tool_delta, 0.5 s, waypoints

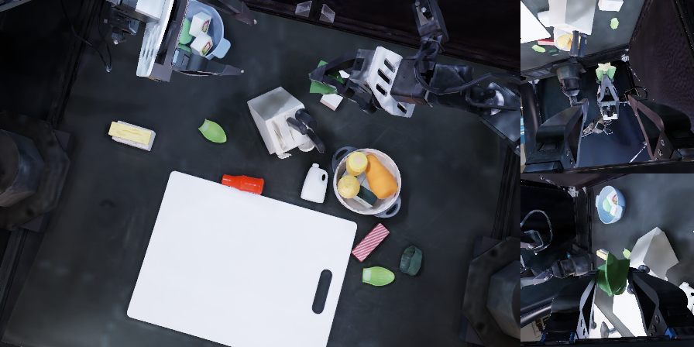R 94 576 204, -73 60 32, 61 79 -8, 35. L -22 506 223, 79 61 -11, 27 -18 95, 55. Camera 804, 1 99 13, 100 -1 0

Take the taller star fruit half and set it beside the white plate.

R502598401468515553477 L500500500500500500501
